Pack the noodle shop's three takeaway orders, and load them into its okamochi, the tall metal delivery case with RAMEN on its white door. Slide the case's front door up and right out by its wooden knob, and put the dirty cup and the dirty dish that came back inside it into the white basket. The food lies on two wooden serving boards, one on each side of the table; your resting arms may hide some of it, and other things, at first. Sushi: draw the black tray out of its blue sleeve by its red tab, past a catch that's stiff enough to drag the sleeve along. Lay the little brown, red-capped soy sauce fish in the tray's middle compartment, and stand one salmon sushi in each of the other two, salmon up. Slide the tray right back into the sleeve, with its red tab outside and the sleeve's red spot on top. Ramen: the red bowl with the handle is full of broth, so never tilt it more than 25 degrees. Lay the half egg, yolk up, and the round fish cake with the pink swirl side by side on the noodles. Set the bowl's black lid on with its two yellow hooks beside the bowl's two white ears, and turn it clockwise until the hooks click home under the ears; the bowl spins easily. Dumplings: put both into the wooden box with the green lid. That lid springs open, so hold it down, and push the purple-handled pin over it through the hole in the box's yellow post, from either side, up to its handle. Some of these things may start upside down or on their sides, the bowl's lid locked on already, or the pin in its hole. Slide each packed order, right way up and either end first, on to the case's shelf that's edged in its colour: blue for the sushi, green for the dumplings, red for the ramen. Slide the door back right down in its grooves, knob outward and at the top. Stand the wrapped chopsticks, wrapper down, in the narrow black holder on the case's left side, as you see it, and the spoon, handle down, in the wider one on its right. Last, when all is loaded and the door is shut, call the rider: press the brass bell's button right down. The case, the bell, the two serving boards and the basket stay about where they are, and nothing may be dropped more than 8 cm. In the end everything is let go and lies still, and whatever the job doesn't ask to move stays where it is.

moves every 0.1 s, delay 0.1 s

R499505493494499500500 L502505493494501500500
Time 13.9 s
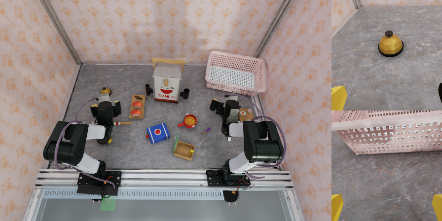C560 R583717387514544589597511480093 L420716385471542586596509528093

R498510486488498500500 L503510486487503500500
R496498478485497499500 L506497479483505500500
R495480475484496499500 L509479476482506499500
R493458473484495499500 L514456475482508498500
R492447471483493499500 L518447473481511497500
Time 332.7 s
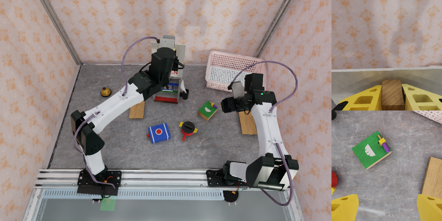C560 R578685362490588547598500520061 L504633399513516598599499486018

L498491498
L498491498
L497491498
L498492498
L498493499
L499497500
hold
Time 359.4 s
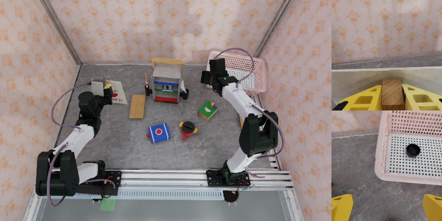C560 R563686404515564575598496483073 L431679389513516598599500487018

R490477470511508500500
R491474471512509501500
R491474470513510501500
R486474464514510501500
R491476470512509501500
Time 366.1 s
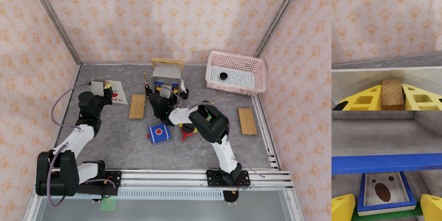C560 R505706402521520596598498478069 L431679389513516598599500487018

R498498507
R499499505
hold
R499501499
R499501498
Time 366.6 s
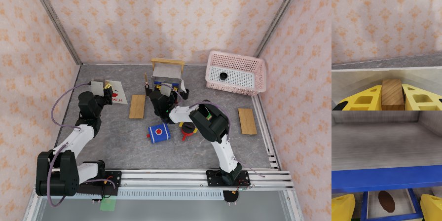C560 R505706405520520596598500480068 L431679389513516598599500487018

R499501498
R499501498
R499501498
R499500498
R499500498
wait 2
R500500499500500500495
R500500499500500500495
R501500499500500500490
R501500499500500500490
R501500500500500500490
R501500500500500500490
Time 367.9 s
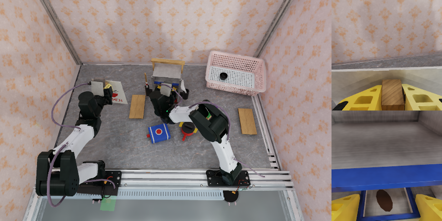C560 R505706405520520596598500480057 L431679389513516598599500487018

R500500499500500500495
R500500499500500500495
R500499494500501500495
R501497489501502500505
R500497477
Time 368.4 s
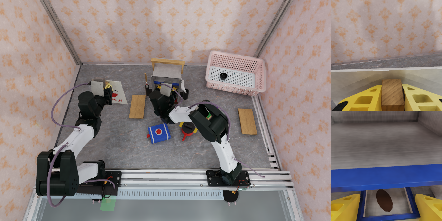C560 R505706404521520596598499479056 L431679389513516598599500487018

R498498466
R496498456
R496499453498500500500
R496502453
R498504454496500498500
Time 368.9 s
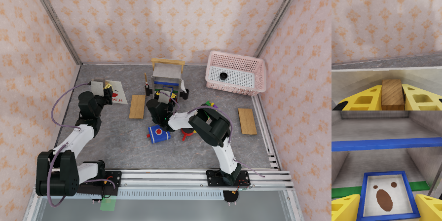C560 R503706391521518596598500478057 L431679389513516598599500487018

R508496455494500496500
R518486456493500495500
R531463461493501496500
R539447465493501498500
R545440466492502498500
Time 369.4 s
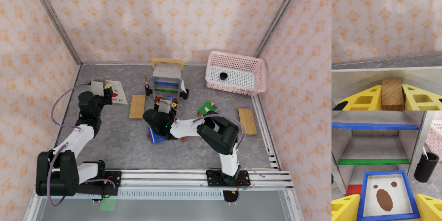C560 R506699376520524595598497480056 L431679389513516598599500487018

R547444465491501497500
R544449463489499496500
R539449463489498496500
R539449474488496499500
R543450483488494501500
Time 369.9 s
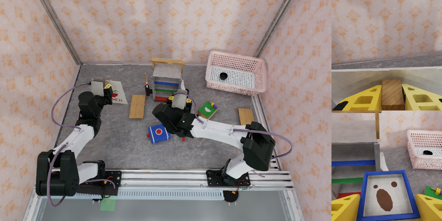C560 R521675366520531593598498480056 L431679389513516598599500487018

R547467498488494501500
R548481509489494500500
R540492514490493499500
R534499515490492498500
R531502515490491499500
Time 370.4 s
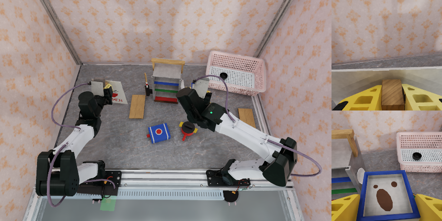C560 R539665370518540590598501480056 L431679389513516598599500487018

R531503516491492500500
R520501509494492501500
R519498509496492502500
R522496511496492503500
R530495516496494504500
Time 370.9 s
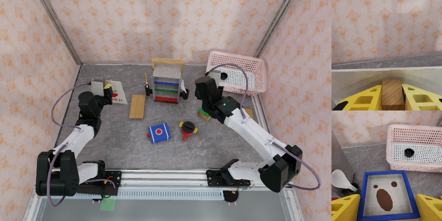C560 R553667377518550585598497481056 L431679389513516598599500487018

R523492512498494504500
R518488513499493504500
R518485516499493504500
R525483521499494505500
R520486517500495504500
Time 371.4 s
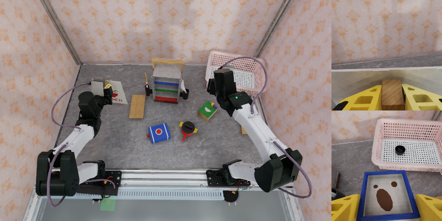C560 R568668384519555581598498479056 L431679389513516598599500487018

R518490518499494503500
R518492520499494503500
R523490526499495503500
R519489521500495503500
R514493523501495502500
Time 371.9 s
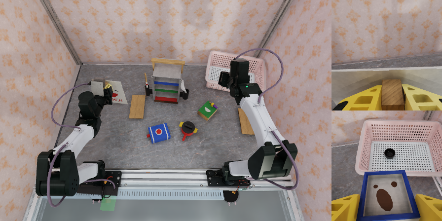C560 R581669392520560578597498476056 L431679389513516598599500487018

R513496526501495502500
R517499533501496502500
R514496529503496502500
R512495531504496503500
R510495533505495503500
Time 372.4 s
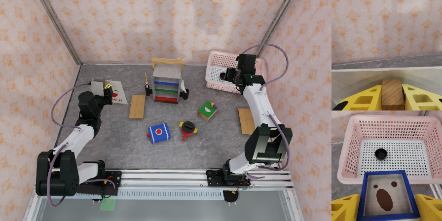C560 R589676401520565573597497476056 L431679389513516598599500487018

R513497540505496502500
R510496532505496502500
R510498532504496502500
R511497533504496502500
R515499540504496502500
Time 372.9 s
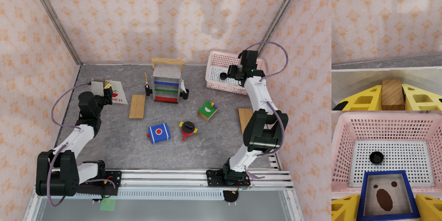C560 R596681412519567571597498476056 L431679389513516598599500487018

R511498531504496502500
R510501530502496502500
R510502531502496502500
R514504537501496503500
R511506526500496503500
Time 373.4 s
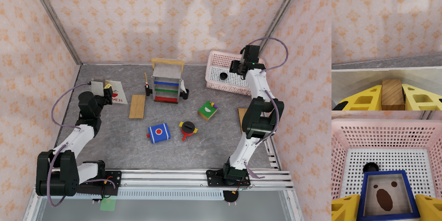C560 R603687425519568571597498475056 L431679389513516598599500487018

R511509525499497503500
R511509525498497503500
R513509533498496503500
R511509525498496503500
R509519519496497503500
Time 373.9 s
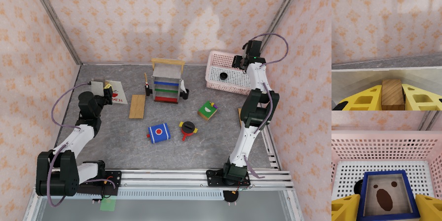C560 R611692438520568570597498475056 L431679389513516598599500487018

R508525517495497504500
R506523518496497504500
R503531513496497504500
R501537507495497504500
R498537505496497504500
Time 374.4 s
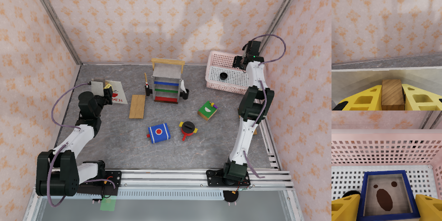C560 R614703443519573566597498474056 L431679389513516598599500487018

R498537506498497503500
R497533505500497503500
R497529505502497502500
R497525505502497502500
R498517506503497502500
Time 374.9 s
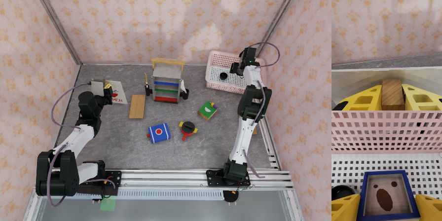C560 R614716443518576563597498474056 L431679389513516598599500487018

R497514505502497502500
R497513504502497502500
R497514503501497503500
R496516501500497503500
R496516501500497503500
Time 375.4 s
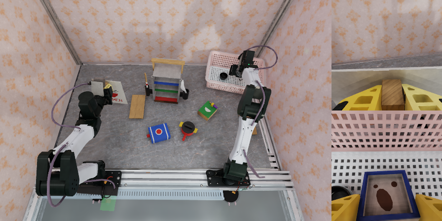C560 R614719443519575563597498474056 L431679389513516598599500487018

R496517500500497503500
R496516501500497503500
R496513502500497503500
R496510502500497503500
R496507502501497503500
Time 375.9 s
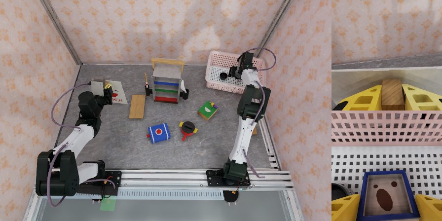C560 R614722443518576562597498474056 L431679389513516598599500487018

R496506502501497503500
R496506502501497503500
R496506502501497503500
R497506501500497502500
R499505501
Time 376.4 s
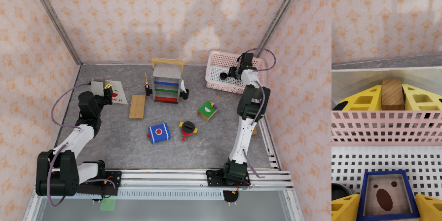C560 R613723443516576563597499476056 L431679389513516598599500487018

R500504500
hold
R501498500
R500497500
R500498500
